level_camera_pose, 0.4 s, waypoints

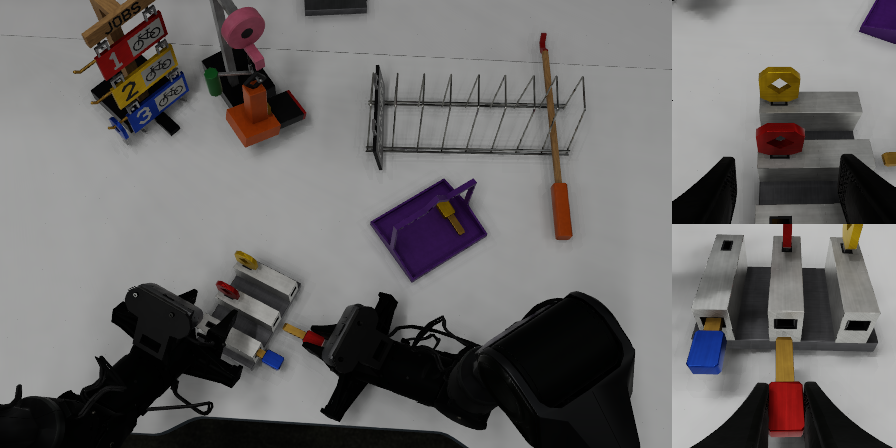R -24 913 236, -75 54 38, 45 -1 89, 17. L -154 857 259, 40 57 72, 88 -1 -47, 51. Camera 954, 0 92 40, 100 0 0
R494728309425554538545499589017 L462714315540557572588499453051

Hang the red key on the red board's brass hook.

R494728309425554539547501588000 L462717317538556574589500454052
